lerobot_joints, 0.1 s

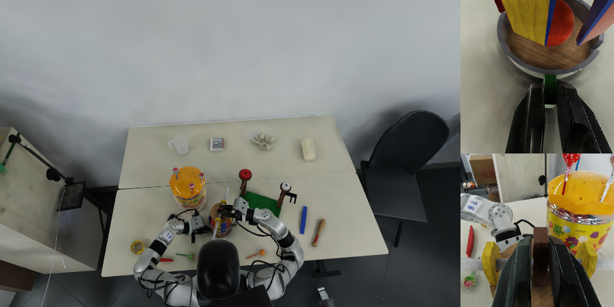R joints -45 -44 4 -27 60 48 32, 280 2 218, 29 95 -14, 95 -30 -2, 10. L joints -43 59 -42 3 -32 13 -54, 270 69 15, 10 -80 -59, -99 -14 2, 9. Camera -106 -13 1159, 57 -3 -82, -5 -100 0
{"right_j1.pos": -45.1, "right_j2.pos": -43.7, "right_j3.pos": 4.2, "right_j4.pos": -26.6, "right_j5.pos": 60.1, "right_j6.pos": 48.0, "right_j7.pos": 32.2, "right_grip.pos": 12, "left_j1.pos": -42.7, "left_j2.pos": 58.7, "left_j3.pos": -42.2, "left_j4.pos": 2.6, "left_j5.pos": -32.4, "left_j6.pos": 12.6, "left_j7.pos": -53.7, "left_grip.pos": 11}

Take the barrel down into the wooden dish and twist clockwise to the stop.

{"right_j1.pos": -43.2, "right_j2.pos": -43.8, "right_j3.pos": 4.8, "right_j4.pos": -27.2, "right_j5.pos": 58.4, "right_j6.pos": 46.4, "right_j7.pos": 33.3, "right_grip.pos": 0, "left_j1.pos": -42.7, "left_j2.pos": 58.7, "left_j3.pos": -42.2, "left_j4.pos": 2.6, "left_j5.pos": -32.4, "left_j6.pos": 12.6, "left_j7.pos": -53.7, "left_grip.pos": 0}
